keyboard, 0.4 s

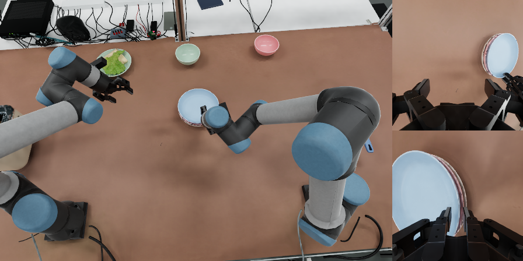R 22 1005 556, -13 89 43, 34 45 -83, 19. L -321 853 592, 44 89 9, 88 -45 16, 85. Camera 1077, -2 89 45, 100 2 0

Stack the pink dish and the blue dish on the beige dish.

R> d2 r14 s6 z9
